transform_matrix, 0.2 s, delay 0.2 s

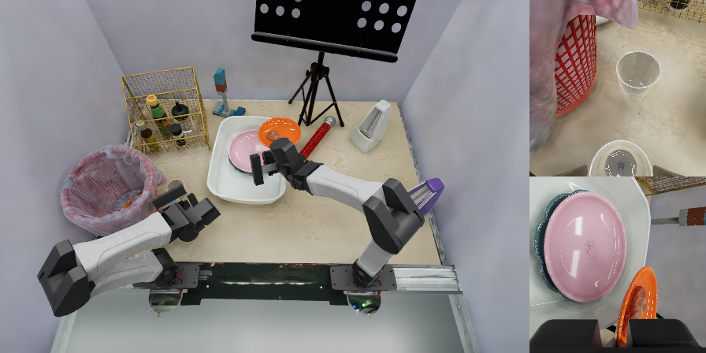R 392 -62 146, 76 31 -57, 56 14 82, 2. L 160 256 61, 59 39 -71, 55 -83 0, 74. Camera -169 -5 954, 49 1 -87, 1 -100 0
right matrix: -0.334 0.560 0.758 0.392 0.940 0.136 0.314 -0.062 0.073 0.818 -0.571 0.146; gripper: 0.002
left matrix: 0.590 0.555 0.587 0.160 0.391 -0.832 0.394 0.256 0.707 -0.003 -0.708 0.061; gripper: 0.074

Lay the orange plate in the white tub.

right matrix: -0.543 0.514 0.664 0.409 0.835 0.247 0.491 0.005 0.088 0.821 -0.564 0.135; gripper: 0.000
left matrix: 0.588 0.556 0.587 0.160 0.391 -0.831 0.396 0.256 0.708 -0.003 -0.706 0.061
